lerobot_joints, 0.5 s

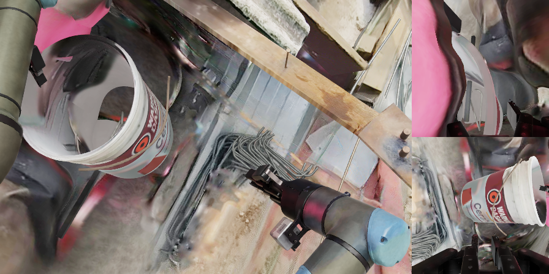R joints 78 -97 120 -113 -43 -4, 466 31 359, 15 73 -67, 4 67 74, 21. L joints 125 -58 68 -75 -101 37, 433 612 272, -26 -40 -88, -6 92 -40, 63. Camera 189 -23 1242, 32 19 -93, 52 -85 0
{"right_j1.pos": 78.3, "right_j2.pos": -97.5, "right_j3.pos": 120.0, "right_j4.pos": -113.3, "right_j5.pos": -42.5, "right_j6.pos": -4.4, "right_grip.pos": 24, "left_j1.pos": 124.8, "left_j2.pos": -57.6, "left_j3.pos": 68.4, "left_j4.pos": -74.7, "left_j5.pos": -100.9, "left_j6.pos": 37.5, "left_grip.pos": 72}

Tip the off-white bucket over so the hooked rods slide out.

{"right_j1.pos": 78.3, "right_j2.pos": -97.5, "right_j3.pos": 120.0, "right_j4.pos": -113.3, "right_j5.pos": -42.5, "right_j6.pos": -4.4, "right_grip.pos": 23, "left_j1.pos": 124.8, "left_j2.pos": -57.6, "left_j3.pos": 68.5, "left_j4.pos": -74.8, "left_j5.pos": -100.9, "left_j6.pos": 37.4, "left_grip.pos": 25}
